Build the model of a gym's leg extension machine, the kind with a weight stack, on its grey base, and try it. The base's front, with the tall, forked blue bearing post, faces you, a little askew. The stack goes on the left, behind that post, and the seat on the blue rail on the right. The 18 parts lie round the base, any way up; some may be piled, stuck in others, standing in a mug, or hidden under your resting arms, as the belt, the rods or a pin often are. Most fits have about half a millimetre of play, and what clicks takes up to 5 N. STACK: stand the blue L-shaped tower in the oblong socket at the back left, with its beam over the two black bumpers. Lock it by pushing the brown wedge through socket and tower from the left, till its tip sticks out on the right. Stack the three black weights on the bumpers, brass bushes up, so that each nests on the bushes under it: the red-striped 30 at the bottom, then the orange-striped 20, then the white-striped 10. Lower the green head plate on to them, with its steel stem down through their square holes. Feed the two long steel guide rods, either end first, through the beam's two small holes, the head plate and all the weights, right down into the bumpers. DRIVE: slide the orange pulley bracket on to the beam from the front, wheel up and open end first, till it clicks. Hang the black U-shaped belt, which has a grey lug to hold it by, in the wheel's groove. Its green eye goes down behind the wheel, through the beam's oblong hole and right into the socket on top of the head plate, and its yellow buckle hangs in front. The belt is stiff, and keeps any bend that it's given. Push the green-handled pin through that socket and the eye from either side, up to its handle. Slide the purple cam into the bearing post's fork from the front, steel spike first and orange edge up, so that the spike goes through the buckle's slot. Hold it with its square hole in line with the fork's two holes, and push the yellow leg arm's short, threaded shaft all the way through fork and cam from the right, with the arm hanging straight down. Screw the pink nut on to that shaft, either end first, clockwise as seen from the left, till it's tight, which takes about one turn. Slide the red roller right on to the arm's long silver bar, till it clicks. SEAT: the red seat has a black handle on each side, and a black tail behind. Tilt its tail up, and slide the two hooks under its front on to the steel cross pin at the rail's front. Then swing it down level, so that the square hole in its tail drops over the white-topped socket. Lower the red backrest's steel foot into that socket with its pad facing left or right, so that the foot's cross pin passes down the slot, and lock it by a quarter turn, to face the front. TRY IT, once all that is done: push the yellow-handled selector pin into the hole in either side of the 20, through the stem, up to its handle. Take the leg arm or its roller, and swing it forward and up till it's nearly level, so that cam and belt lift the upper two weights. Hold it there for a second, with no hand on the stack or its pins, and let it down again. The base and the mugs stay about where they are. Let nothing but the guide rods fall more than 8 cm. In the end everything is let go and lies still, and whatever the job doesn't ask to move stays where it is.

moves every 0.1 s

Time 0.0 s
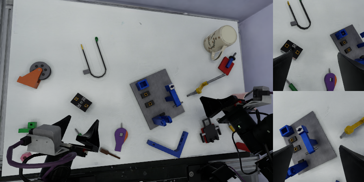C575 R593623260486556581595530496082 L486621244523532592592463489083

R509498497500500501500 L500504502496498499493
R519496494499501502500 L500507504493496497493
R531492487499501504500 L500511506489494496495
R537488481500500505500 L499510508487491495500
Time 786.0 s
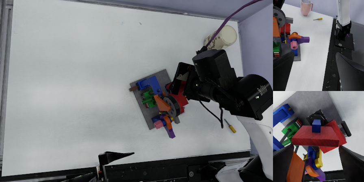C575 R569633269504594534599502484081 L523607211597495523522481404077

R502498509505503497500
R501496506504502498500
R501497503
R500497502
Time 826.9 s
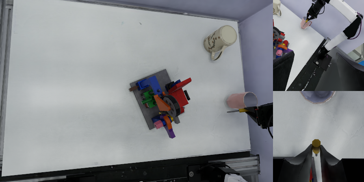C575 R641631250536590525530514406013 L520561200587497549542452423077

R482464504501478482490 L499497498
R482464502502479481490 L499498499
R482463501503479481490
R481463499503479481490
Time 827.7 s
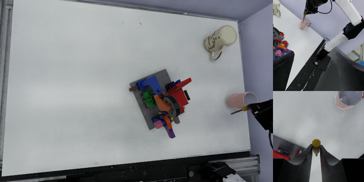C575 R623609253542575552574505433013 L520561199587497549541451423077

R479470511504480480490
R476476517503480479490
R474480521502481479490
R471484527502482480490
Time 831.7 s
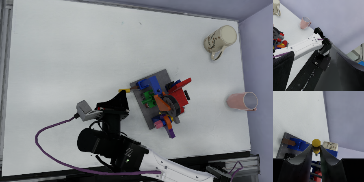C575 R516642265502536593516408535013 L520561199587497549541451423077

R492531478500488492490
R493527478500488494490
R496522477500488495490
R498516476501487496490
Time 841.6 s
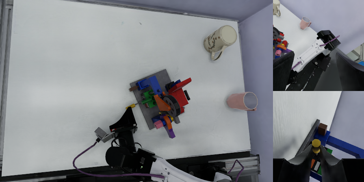C575 R527665251485541590484409538013 L520561199587497549541451423077

R503502500
R503502500499501498490
R502501501498501498490
R502501501497501498490
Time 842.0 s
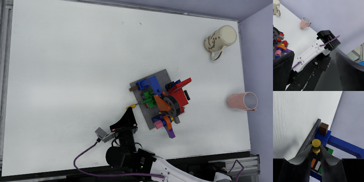C575 R528666251486542590482410539013 L520561199587497549541451423077

R501500501496502497490
R499499502496502498490
R498497503496502499490
R498498503496502499490
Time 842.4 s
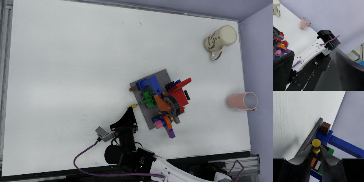C575 R528666251488545589481411542013 L520561199587497549541451423077

R499499502495502498490
R499499502496502499490
R500499502497502499490
hold
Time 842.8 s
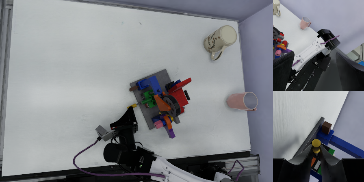C575 R529666252490548587479413545013 L520561199587497549541451423077

hold
R498499501
R498499502
R498499502
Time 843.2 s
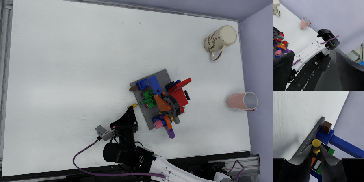C575 R529666252491549587479414546013 L520561199587497549541451423077

hold
hold
hold
hold
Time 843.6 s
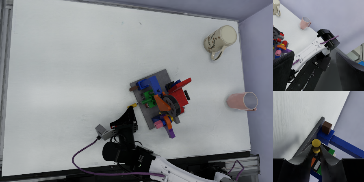C575 R529666252491549587480414547013 L520561199587497549541451423077

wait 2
R503500501501500500506
R507500503501501499500
R510500504
R513500506501502498500
R517500507
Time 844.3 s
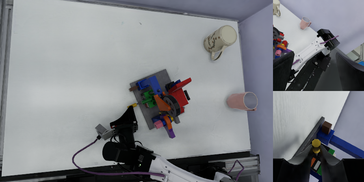C575 R529666253491549587480414547014 L520561199587497549541451423077

R520501508
R522500508
R520498506
R521498505
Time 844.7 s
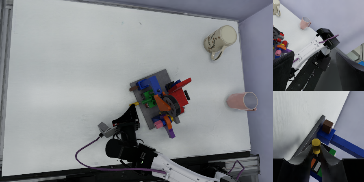C575 R531667254491548587479414546014 L520561199587497549541451423077

R524498506
R527498508
R530498509500503498500
R528499509500504497500
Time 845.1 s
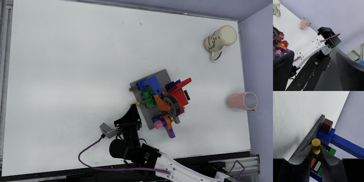C575 R532666254488549587480413546014 L520561199587497549541451423077

R530499510501505496500
R531499511501506495500
R533499511502506495500
R535499512502507494500
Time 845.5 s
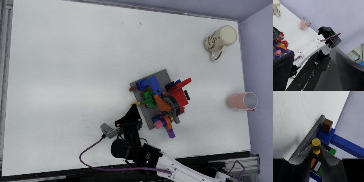C575 R532666254487549586481413546014 L520561199587497549541451423077

R538499513502508493500
R540499514502509493500
R540499514502509492500
R539499514502510492500
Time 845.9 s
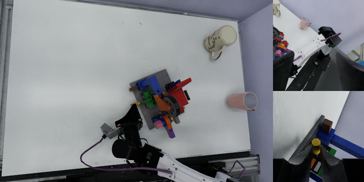C575 R532666254486548586481413546014 L520561199587497549541451423077

R539499514502510492500
R539499514502510492500
R539499514502510492500
R539499514502510492500
R539499514502510492500
R539499514502510492500
R539499514502510492500
R539499514502510492500
R539499514502510492500
R539499514502510492500
R539499514502510492500
R500500500500500500500
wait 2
R502500502
R504500502
R506500503501502499500
R508500504501503499500
R510500505501503498500
R512500506502504498500
R514499506502505497500
R515499507502505497500
R517499508503506497500
R519499509503507496500
R521499510503507496500
R523499511504508495500
R525499511504508495500
R525499511504508495500
R525499511504508495500
R525499511504508495500
R525499511504508495500
R524499511504508495500
R524499510503508495500
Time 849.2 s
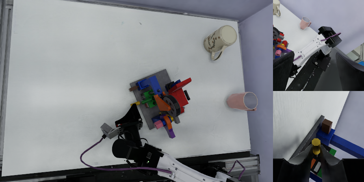C575 R532666255485548586482413546014 L520561199587497549541451423077

R524499510503508494500
R524499510503508494500
R524499510503508494500
R524499510503508494500
R524499510503508494500
R524499510503508494500
R524499510503508494500
R524499510503508494500
R500500500500500500500
hold
hold
hold
R503500502
R506500503501502499500
R507500504501503498500
R510500505501503498500
R512499505502504498500
R514499506502505497500
R516499507502506497500
R518499508503506496500
R520499509503507496500
R522499510503508495500
R524499511504508495500
R526499512504509494500
R528499512504510494500
R530499513505510493500
R530499513505510493500
R530499513505510493500
R530499513505510493500
R530499513504510493500
R530499513504510493500
R530499513504510493500
R530499513504510493500
R530499512504510493500
R530499512504510493500
R530499512504510493500
R530499512504510493500
R530499513504510493500
R530499513504510493500
R500500500500500500500
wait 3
R504500502
R506500503501502499500
R508500504501503498500
R510499505502504498500
R512499506502504497500
R515499507502505497500
R517499508503506496500
R519499509503507496500
R521499510503507495500
R523499511504508495500
R525498511504509495500
R528498512504510494500
R530498513505510494500
R532498514505511493500
R534498515506512493500
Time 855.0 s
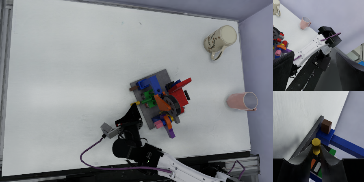C575 R532666255485548587483413545014 L520561199587497549541451423077

R536498516506513492500
R536498515506512492500
R536498514506512491500
R535498513505512491500
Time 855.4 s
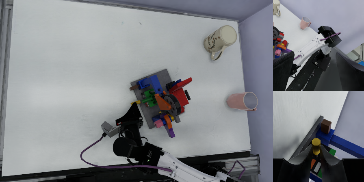C575 R533666256485547587484412545014 L520561199587497549541451423077

R534499512505512491500
R534499512505511491500
R534499512505512491500
R534499512505512491500
R534498512505512491500
R534498512505511491500
R534499511505511491500
R534499511505511491500
R534499512505512491500
R534499511505512491500
R500500500500500500500
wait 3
R502500501500501500514 L500500500500500500460
R501500501500501500514 L500501500500500500460
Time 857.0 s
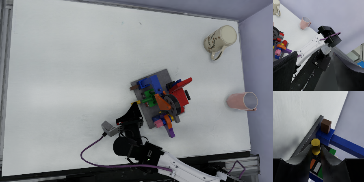C575 R533666256486547587484412545016 L520561199587497549541451423065

R501500500500500500511 L500501500500500500460
R491501492499497500500 L500501500500500500461
R485501486499494501500 L501501500500500500466
R485502487499495501500 L500501500500500500485
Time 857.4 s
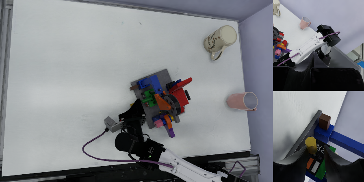C575 R536666258490547588485412545027 L520561199587497549541451423000

R489497483499496501500
R493493479499497501500
R494483477499500505500
R494471477499503509500
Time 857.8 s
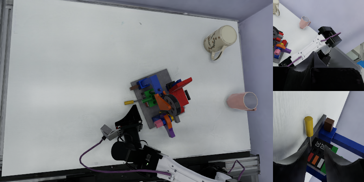C575 R532667252486548586482413546027 L520561199588497548541451423000

R498455482499507516500
R500440488499510523500
R500444495500510521500
R503444494500510522500
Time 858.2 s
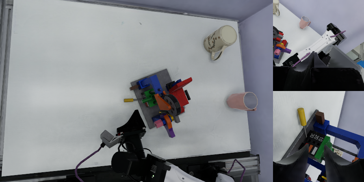C575 R532655247484548586499412548027 L520561199588497548541451423000

R505449491499510522500
R506460491499508517500
R507453490499509520500
R508447491499510522500
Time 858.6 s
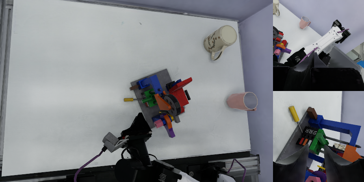C575 R533647245484548586516415550027 L520561199588497548541451423000

R508454492499509519500
R512450491499509521500
R515450490499510522500
R514459491499508518500
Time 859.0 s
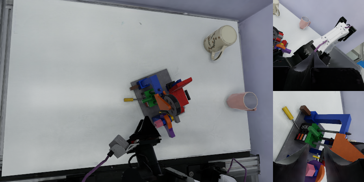C575 R536636242483547587534420550027 L520561199588497548541451423000

R519456492498509521500
R524455492497510522500
R521464494498509518500
R527464494497510520500
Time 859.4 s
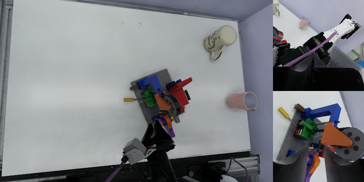C575 R541627239482546587550428548027 L520561199588497548541451423000

R532467493495511521500
R528475495496509517500
R534477494495510518500
R539483494493511519500
